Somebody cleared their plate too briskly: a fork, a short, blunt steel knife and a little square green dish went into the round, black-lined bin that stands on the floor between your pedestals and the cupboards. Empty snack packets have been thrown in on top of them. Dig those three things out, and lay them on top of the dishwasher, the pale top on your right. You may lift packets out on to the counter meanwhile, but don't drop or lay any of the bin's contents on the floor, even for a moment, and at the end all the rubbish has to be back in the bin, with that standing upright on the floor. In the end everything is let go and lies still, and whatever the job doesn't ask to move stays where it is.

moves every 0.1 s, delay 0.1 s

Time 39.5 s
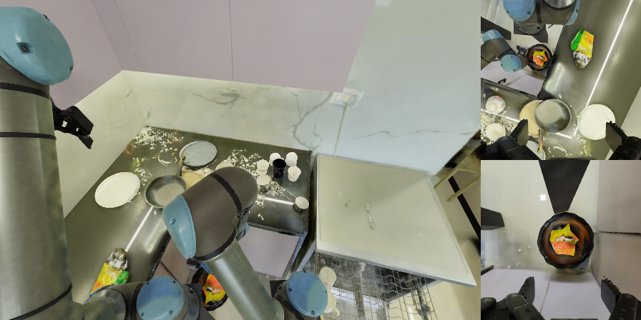C547 R448776335500600500403500523076 L397588342496599512401497491088

R499592499
R498592499
R496591499
R495592499498499502500
R493592499497499504500
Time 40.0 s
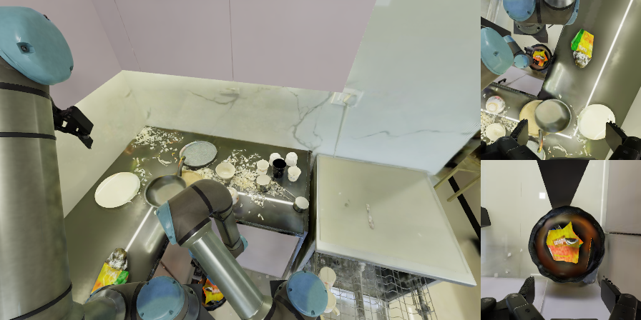C547 R447818334500600500402500522076 L397588342496599512401497490088

R492592499495499506500
R491591499495500506500
R490591500496500503500
R489591500
R489587498
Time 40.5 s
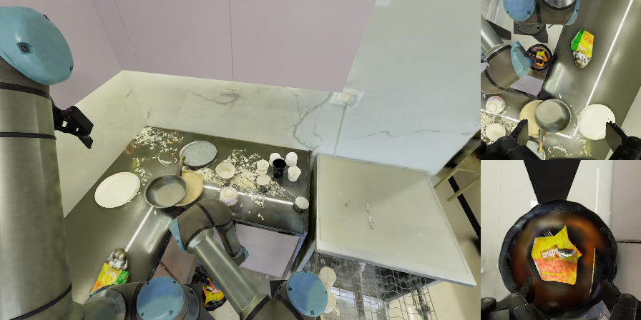C547 R443859335493600493403494521076 L397588342496599512401497490088

R490584495499500500500
R490577493498500502500
R490572492497500503500
R492561491496499504500
R493552492496499505500
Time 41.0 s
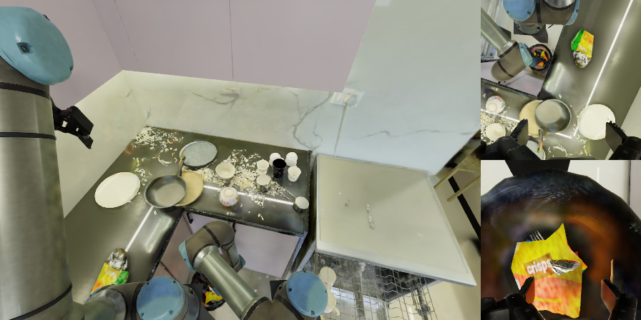C547 R438895333490599491403493522076 L397588342496599512401497490088

R496530494497500504500
R498513498
hold
hold
hold
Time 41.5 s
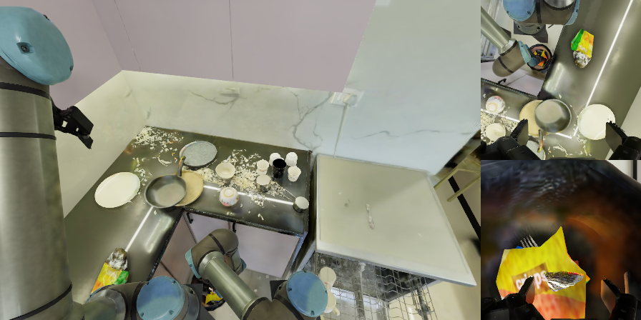C547 R437905331487598488403489522076 L397588342496599512401497490088

hold
R499508499499500499500
R498517497497501499500
R497525496497502499500
R497527494497502499500
R497524496
R498520495
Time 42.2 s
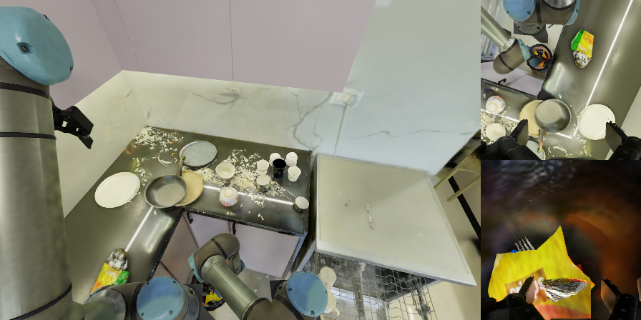C547 R435913330488598485403492524076 L397588342496599512401497490088

R498514496
R498510497
R498505498499500500460
R500502499500500500460
R500500499500500500460
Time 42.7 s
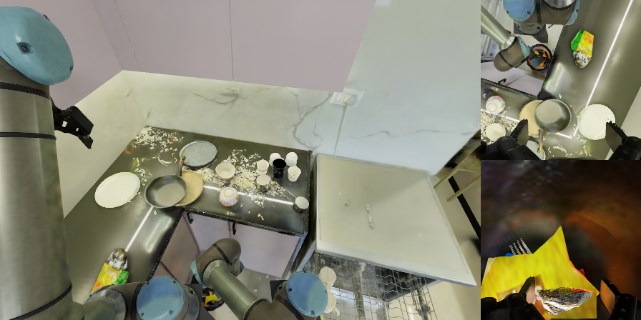C547 R434919329488598484403492524067 L397588342496599512401497490088

R501500500500500500460
R500501499500500500460
R500501499500500500465
R500495500500500500480
R500488500
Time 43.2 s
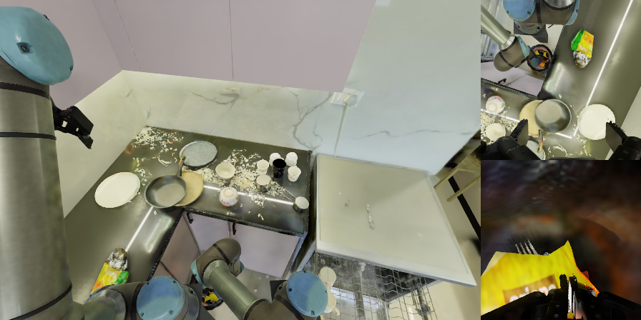C547 R435919329488598484403492524002 L397588342496599512401497490088

R500483500
R498481502
R500500500
R500500500
R500503499
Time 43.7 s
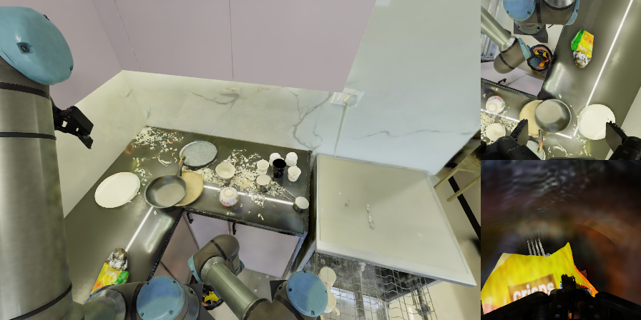C547 R435914329488598484403492524001 L397588342496599512401497490088

R501496499
R498499502
R499499502
hold
hold
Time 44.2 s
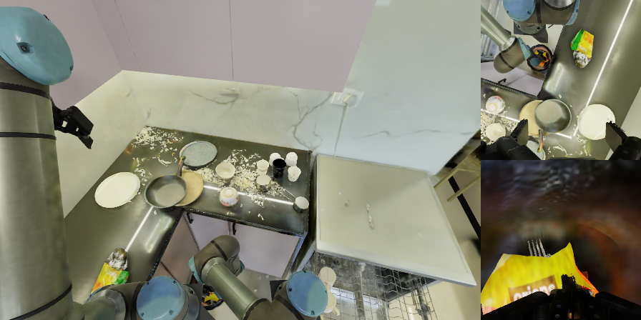C547 R435914328488598484403492524001 L397588342496599512401497490088

R498499501
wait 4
R500500500502510503514
R501499500503520507506
R503500499504527510513
R505501497504527510500
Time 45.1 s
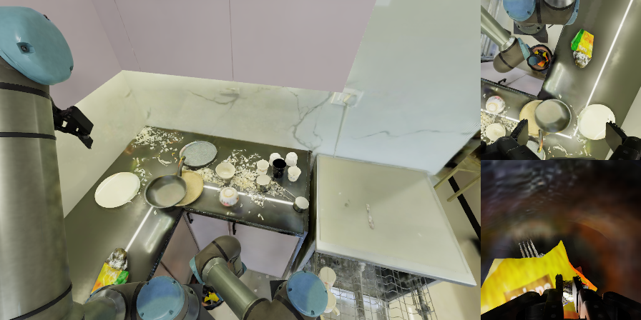C547 R434914329480597489409486538010 L397588342496599512401497490088

R504501498504527510513
R504500498504528510507
R503500499504527510513
R504500499504527509507
R503501498503517506507
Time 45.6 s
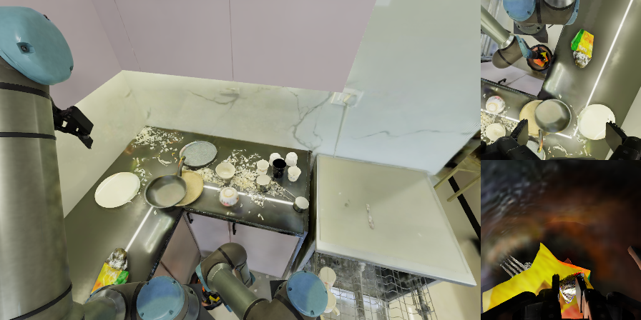C547 R435913329464593508436469571024 L397588342496599512401497490088

R503501498501508502500
R502501498
R502501498
hold
hold
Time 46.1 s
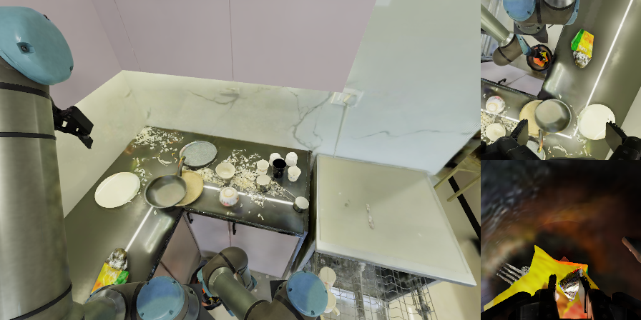C547 R436913329462591514446466577028 L397588342496599512401497490088

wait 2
R499507501502499501500
R497513503503498502500
R496517503503497504500
R496515502501498504500
R496511501500499503500
R497508501
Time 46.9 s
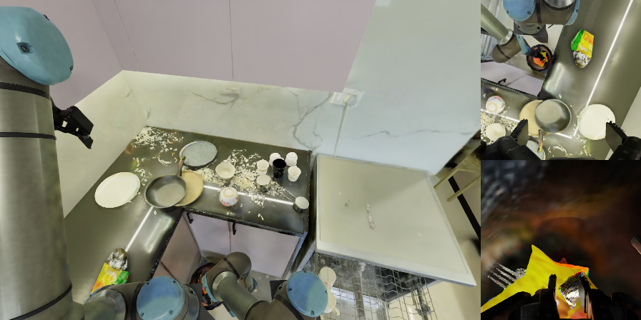C547 R434918330457589515445461574028 L397588342496599512401497490088

R499505500500500500491
R500503499500500500491
R500501499500500500491
hold
hold
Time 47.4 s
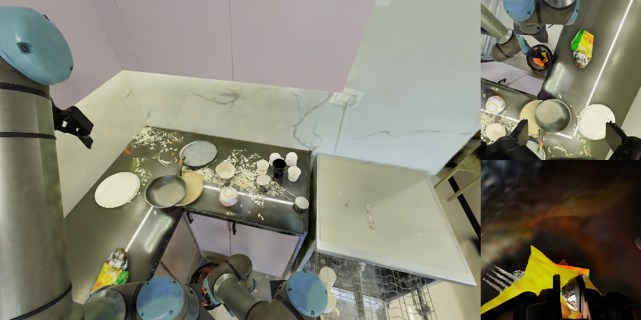C547 R433920330457589515445461574019 L397588342496599512401497490088

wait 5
R500499500500500500494
R500499500500500500494
R501494501500500500490
R500489503
R502484503500500500492
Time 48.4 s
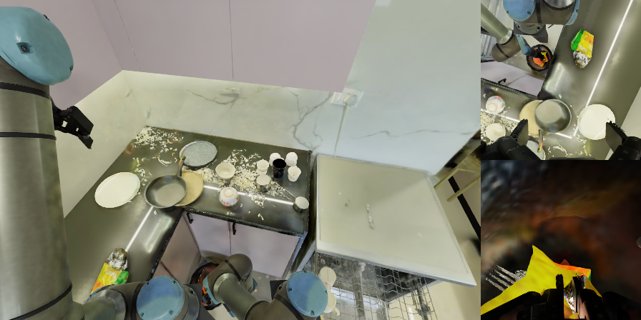C547 R434919330457589515445461574011 L397588342496599512401497490088

R502483504500500501495
R503480504500500501492
R504480503501500500495
R504478502501501498500
R504477502502501497500
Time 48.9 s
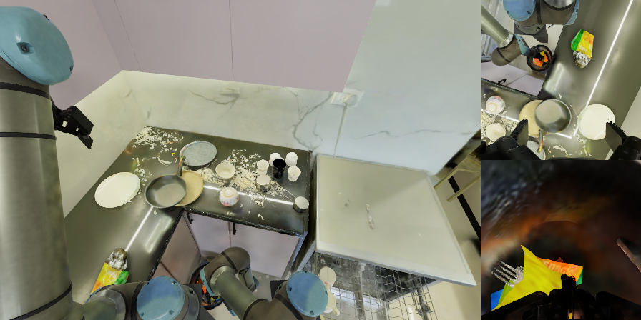C547 R436911330457589515445461574001 L397588342496599512401497490088

R502472501501501496500
R501468501500500495500
R498461502496500494499
R497456503493499493499
R496452503492497492499
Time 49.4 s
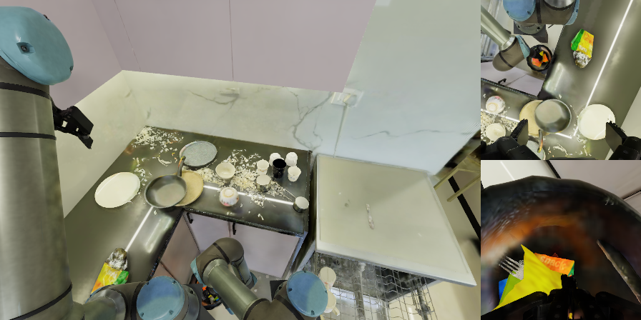C547 R436898331464592514443467575001 L397588342496599512401497490088

R495451504492496492499
R494447504492495493499
R493443504492494493499
R493443504492493493499
R493446504493494494499
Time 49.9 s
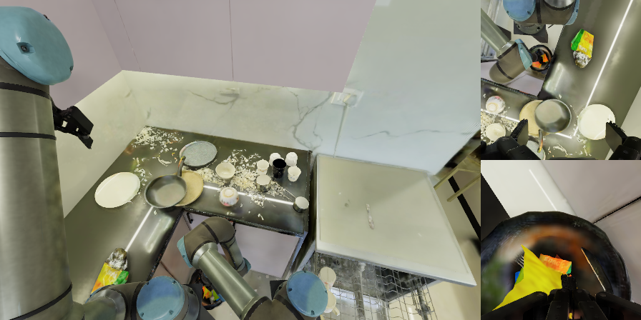C547 R434874332475597499435484574001 L397588342496599512401497490088

R494455503494495495499
R495462502495496496499
R497479502497497498499
R498490501
hold
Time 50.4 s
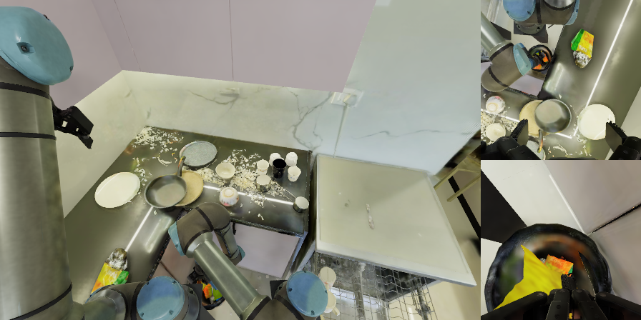C547 R432858333482598490429494570001 L397588342496599512401497490088

hold
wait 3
R503490500501499498499
R507480499502498497499
R513462498504497494499
R516453497504496493499
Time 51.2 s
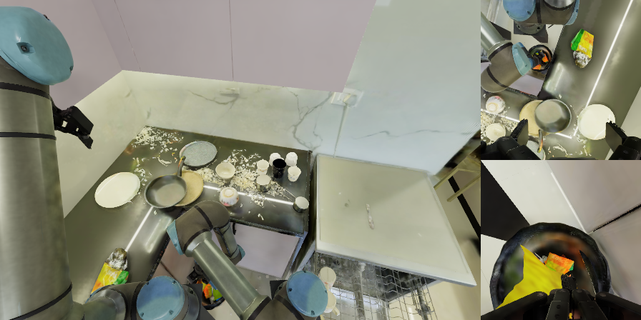C547 R434853333485598491428495569001 L397588342496599512401497490088

R517437497504495493499
R518430497503494493499
R516423497502493495499
R514422498502493496499
R510422498501493498499
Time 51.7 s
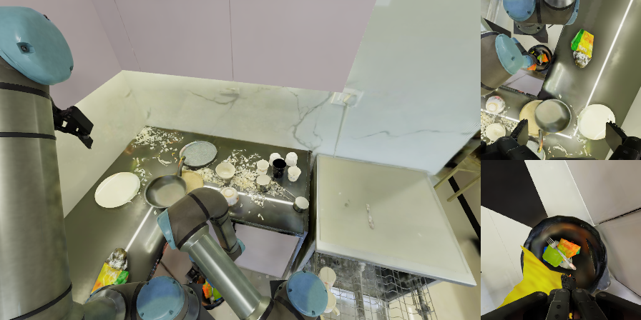C547 R442824331495600496422499562001 L397588342496599512401497490088

R509421498502494498499
R506421499503493497499
R504420499504493496499
R502420500503493497499
R501421499502494499499
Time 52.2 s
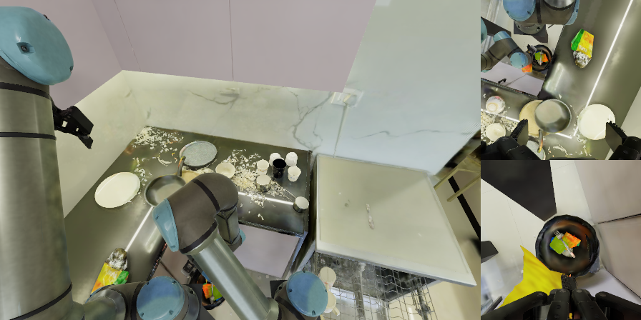C547 R445788331500600499416500554001 L397588342496599512401497490088

R501421500501494500499
R501421499500494500499
R501420499500493500499
R501420499500493500499
R500420500500493500499
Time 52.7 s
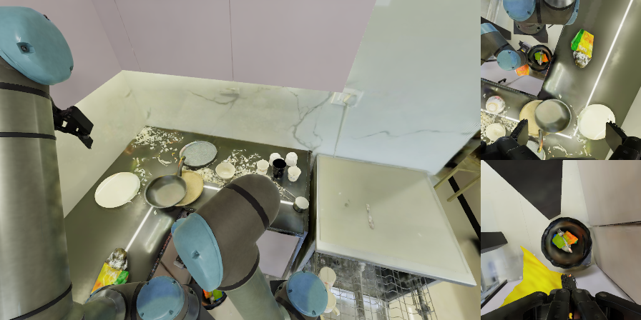C547 R445752330500600500411500545001 L397588342496599512401497490088

R498420501500494500499
R490422503500493500499
R482423505500492500499
R462434511497491509499
R448445514493491518499
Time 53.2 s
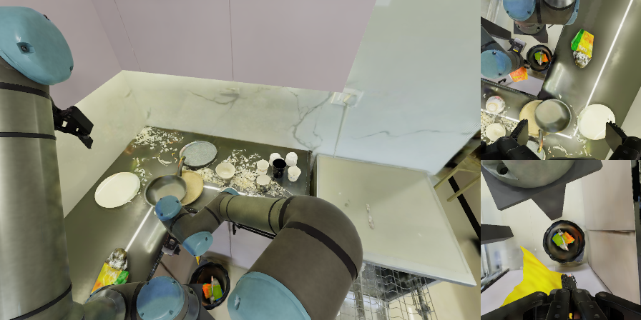C547 R441717331500600499406500535001 L397588342496599512401497490088

R432468519489492528499
R427481521487492531499
R423499523487493530499
R423505523488493528499
R423511523488494526499
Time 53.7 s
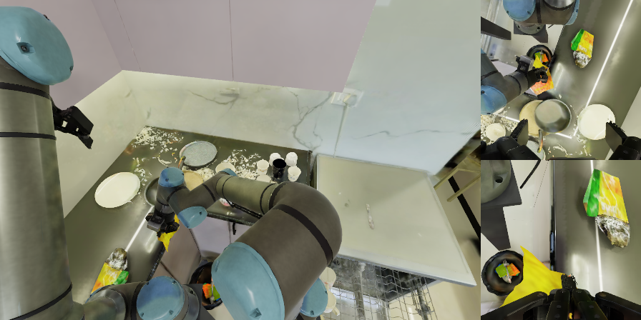C547 R410706340460590480410466526001 L397588342496599512401497490088

R424511523488494526499
R426512523488494526499
R428513521488494527499
R445523517491496520499
R460532512494498513499
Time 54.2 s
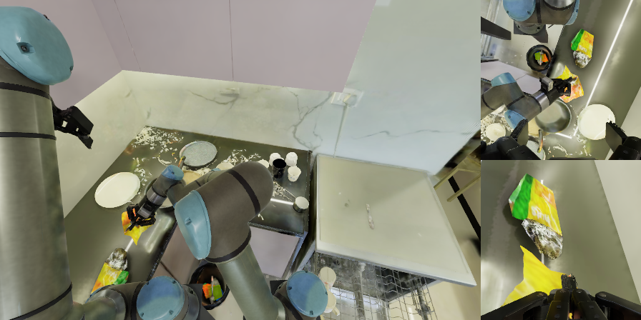C547 R377711349431561460428437528001 L397588342496599512401497490088

R482535506498499504499
R492532501
R500525499
R499521499
R500512499
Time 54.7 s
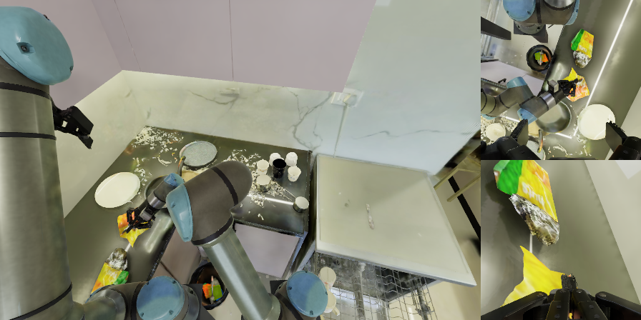C547 R370724352428554457432433529001 L397588342496599512401497491088

R499506499
hold
hold
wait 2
R500501500500500500514
R501500500500500500513
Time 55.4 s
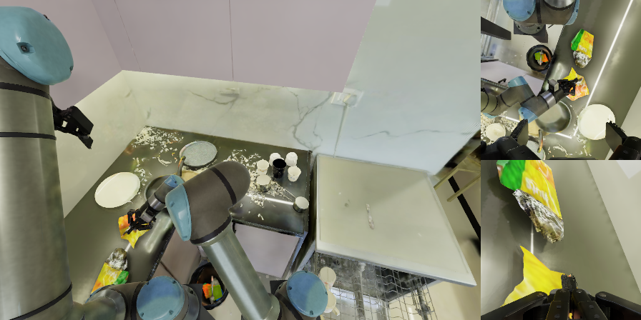C547 R370726351428555457432433529001 L397588342496599512401497491088

R501500500500500500525
R501499500500500500513
R509494505500500500512
R517488509
R532481510502500497500
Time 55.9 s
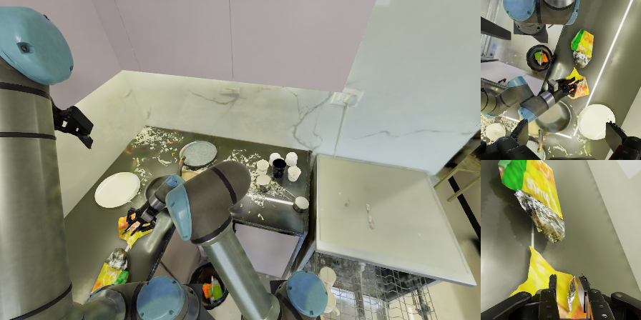C547 R371726352428555457432433529027 L397588342496599512401497491088

R542478508504500495500
R558480497509500486500
R567484487513499480500
R573487477516499474500
R573489476516498474500
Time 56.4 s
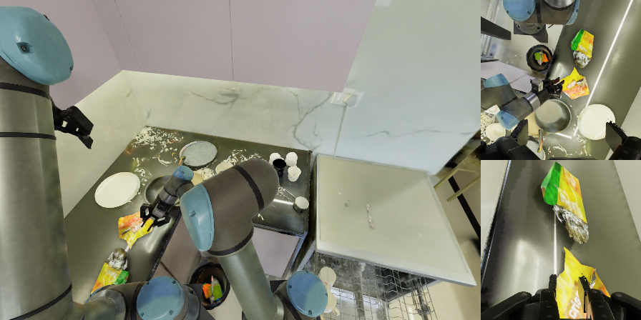C547 R394718352440572464420444521027 L397588342496599512401497491088

R574491475516499473500
R574492475516498473500
R574501475518498470505
R573510476520498468505
R565531479517498474506
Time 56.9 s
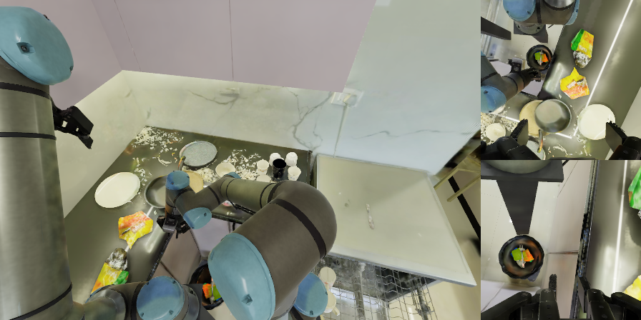C547 R428716341479597487402480508029 L397588342496599512401497491088

R556545481512498482500
R537562487505498492500
R524570491502498497500
R510576496
R505577498499499500500
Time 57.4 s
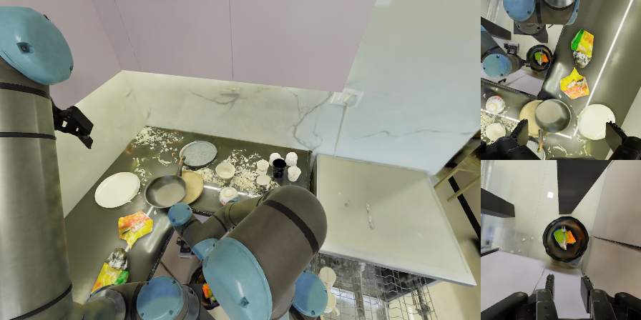C547 R447740335500600501400500504032 L397588342496599512401497491088

R501578499499499499500
R501578499500498499500
R501578499
R500577500500498500500
R500578500
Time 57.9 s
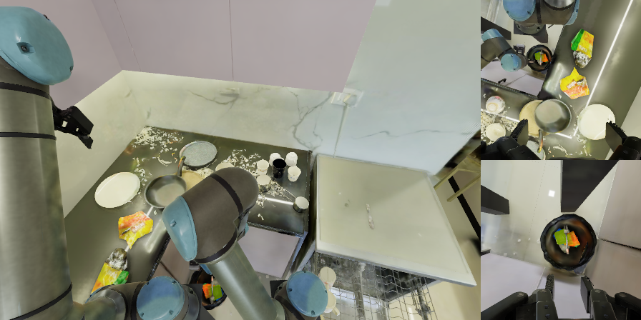C547 R448775334500600501400500502032 L397588342496599512401497491088

R500578501
R499578501500499500500
R499577502500498500500
R498577503
R498578503500498500500
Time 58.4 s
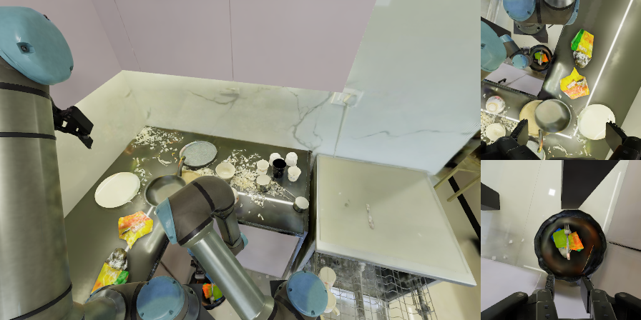C547 R448810335500600500400500500032 L397588342496599512401497491088

R496578504
R496577505500498501500
R494576507
R494576508500498501500
R493577509
